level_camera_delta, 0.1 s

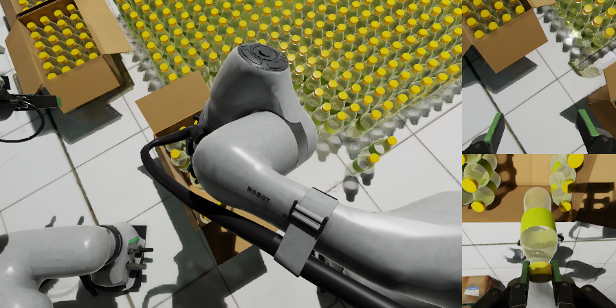R -103 567 122, -39 88 -25, 53 -1 -85, 30. L -488 527 295, 0 88 48, 100 0 0, 91. Camera 929, -4 96 28, 100 4 0

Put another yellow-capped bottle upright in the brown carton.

R484481480501504501470
